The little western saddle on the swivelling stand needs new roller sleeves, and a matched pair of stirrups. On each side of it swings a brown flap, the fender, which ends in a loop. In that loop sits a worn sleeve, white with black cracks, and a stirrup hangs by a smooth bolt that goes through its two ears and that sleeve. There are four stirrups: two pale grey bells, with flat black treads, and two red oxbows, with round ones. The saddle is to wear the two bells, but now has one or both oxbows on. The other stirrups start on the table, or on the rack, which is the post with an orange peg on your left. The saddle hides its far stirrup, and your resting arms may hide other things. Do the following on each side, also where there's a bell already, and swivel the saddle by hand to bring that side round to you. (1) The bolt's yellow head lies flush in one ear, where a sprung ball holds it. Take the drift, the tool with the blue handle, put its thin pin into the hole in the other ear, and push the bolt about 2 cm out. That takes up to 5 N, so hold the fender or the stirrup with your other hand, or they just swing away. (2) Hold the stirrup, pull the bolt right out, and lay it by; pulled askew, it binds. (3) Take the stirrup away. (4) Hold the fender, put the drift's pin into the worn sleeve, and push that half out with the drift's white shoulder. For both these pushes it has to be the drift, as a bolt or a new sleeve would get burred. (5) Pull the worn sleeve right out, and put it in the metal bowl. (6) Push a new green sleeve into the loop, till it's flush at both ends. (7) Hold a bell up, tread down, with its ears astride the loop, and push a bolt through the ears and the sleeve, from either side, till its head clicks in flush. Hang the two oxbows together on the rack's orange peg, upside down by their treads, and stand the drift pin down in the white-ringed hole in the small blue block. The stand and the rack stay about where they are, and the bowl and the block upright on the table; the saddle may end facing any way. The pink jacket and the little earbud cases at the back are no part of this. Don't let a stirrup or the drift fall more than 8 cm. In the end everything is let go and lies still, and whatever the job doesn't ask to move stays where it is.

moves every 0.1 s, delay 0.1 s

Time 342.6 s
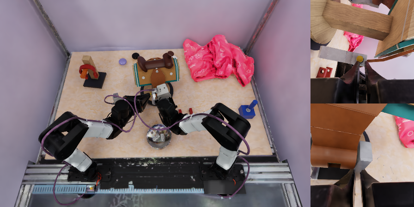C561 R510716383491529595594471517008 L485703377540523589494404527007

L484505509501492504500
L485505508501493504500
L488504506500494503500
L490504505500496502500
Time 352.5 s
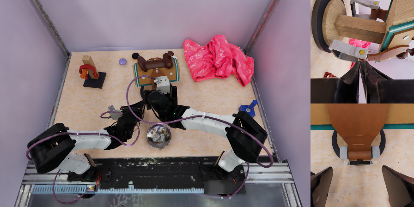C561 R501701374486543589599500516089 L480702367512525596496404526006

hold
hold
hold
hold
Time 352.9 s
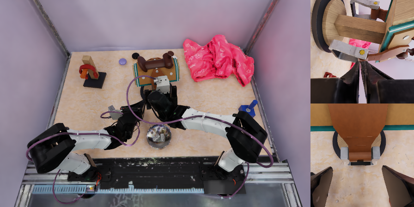C561 R501701374486543589599500516089 L480702367512525596496404526006

R500504508501501499500
R500508516502500499500
R500513523504500499500
R499520528504500499500
R500520521
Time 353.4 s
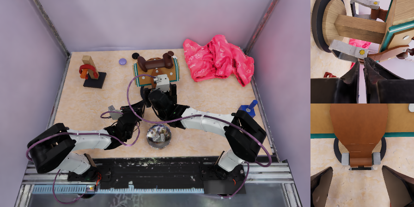C561 R500700377485539591599500516089 L480702367512525596496404526006

R498515513
R497507506
R497506504
R499508504498499499472
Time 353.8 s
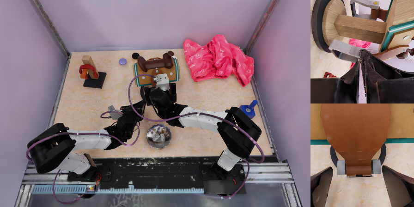C561 R500703381486537592599500516089 L480702367512525596496404526006

R499510503498499499472
R500510503498500499480
R500509503498500498490
R501509503498500498490
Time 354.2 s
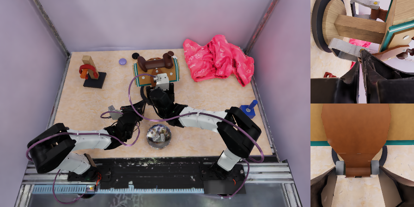C561 R500702381485537592599500516072 L480702367512525596496404526006

R501509503498500498490
R501509503
R501509503498500498490
R502510503498500498490
R502510503498501498490
R502509503498501498490
R502509503498501498490
R502510503498501498490
R502510503498501497490
R502510503498501497490
R502509503498501498490
R502509502498501498518
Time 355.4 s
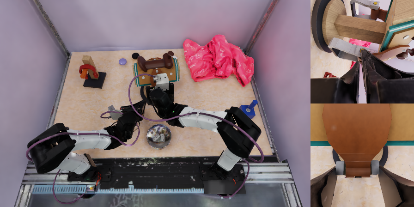C561 R499702381484537592599501517072 L480702367512525596496404526006

R502509502498501498518
R503508501498501498516
R502501499
R502490486
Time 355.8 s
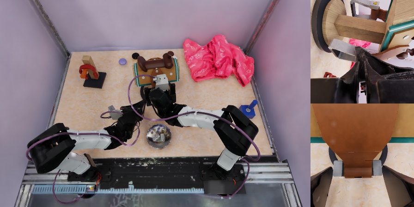C561 R500706382486539591599499516089 L480702367512525596496404526006

R504485475
R506481464
R507476458
R524471463500504502500
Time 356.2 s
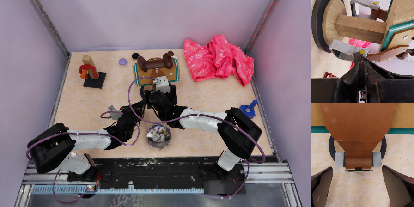C561 R500703375484540590598498518089 L480702367512525596496404526006

R543471471499507502500
R564471479498511502500 L505500499499505513538
R575471484498512502500 L511500498498511526538
R581473488498513502500 L516499497497516537527
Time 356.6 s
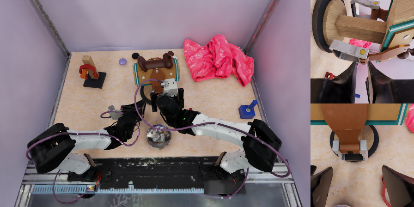C561 R510694368485539591599502515089 L480702367512526596500403526030

R581477488498512500500 L519500495497520544500
R576480485497510500500 L517508493496522548500
R573482484497508499500 L515517490495524552500
R571484483498506497500 L515519488495526553500
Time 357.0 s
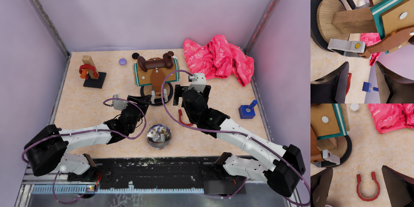C561 R538682367499535593600508498089 L487698367518532593540411523044

R570485483499505496500 L515520488496527553500
R567485483499504495500 L515523488496528553500
R565485485500503495500 L515525485496530553500
R562483486500502494500 L516524484496532551500
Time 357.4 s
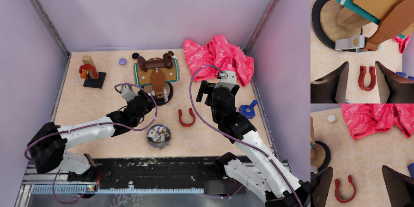C561 R563674364513532594599507484089 L492699367522543588578438511044

R558478487502500494500 L515521484496533550500
R554472488504498493500 L515520485497533549500
R552464490506497493500 L514519485497534548500
R527467494506493494500 L514519484497536547500
